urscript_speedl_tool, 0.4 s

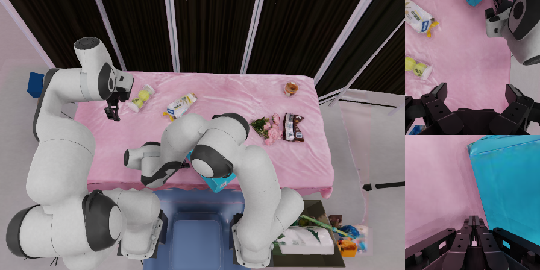R -77 1175 431, 70 69 15, 68 -72 15, 1. L -321 829 537, 0 100 -3, -8 -3 -100, 85. Camera 1199, 0 89 46, 100 -1 0

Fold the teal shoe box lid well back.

speedl(in_tool([0.006, 0.016, 0.003, -0.01, 0.00, 0.01]), a=5) # right
rq_move(253) # right
speedl(in_tool([0.000, 0.000, 0.000, 0.00, 0.00, 0.00]), a=5) # left
rq_move(0) # left
